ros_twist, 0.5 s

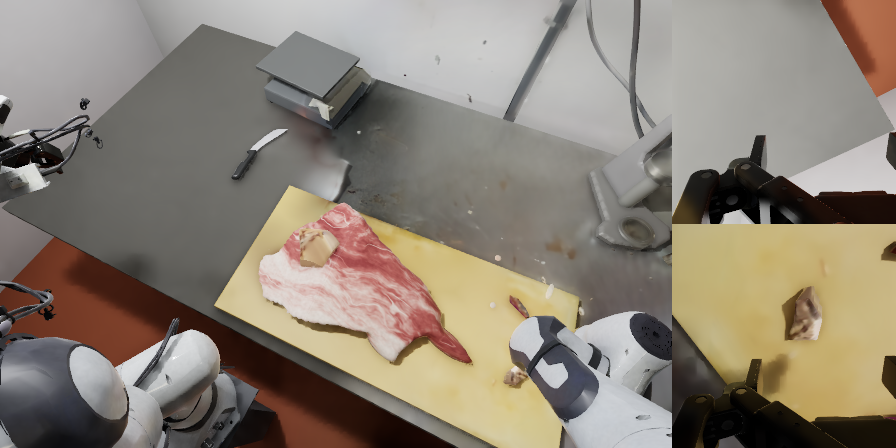R 392 -400 125, 0 0 -100, 47 88 0, 87. L 220 688 398, 17 29 -94, -82 57 2, 88. Camera 101 -40 988, 43 21 -88, 44 -90 0

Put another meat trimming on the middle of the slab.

right_twist: {linear: {x: -0.020, y: 0.005, z: -0.071}, angular: {x: 0.00, y: -0.02, z: -0.04}}
right_gripper: {position: 0.064}
left_twist: {linear: {x: 0.000, y: 0.000, z: 0.000}, angular: {x: 0.00, y: 0.00, z: 0.00}}
left_gripper: {position: 0.088}
